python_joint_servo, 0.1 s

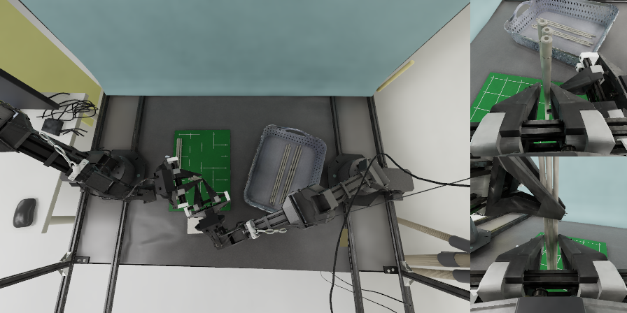R joints 27 64 -33 -96 95 117, -42 118 125, 91 39 12, 39 -92 2, 18. L joints -29 -19 55 89 43 -108, -33 115 167, 31 -83 -46, -95 -29 -13, 8. Camera -141 -5 809, 27 1 -96, 2 -100 0
right.servo_j([0.478, 1.112, -0.574, -1.671, 1.662, 2.045])
right.gripper.move(0.018)
left.servo_j([-0.507, -0.324, 0.965, 1.549, 0.750, -1.885])
left.gripper.move(0.008)

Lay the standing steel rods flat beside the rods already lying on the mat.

right.gripper.move(0.011)
left.gripper.move(0.009)
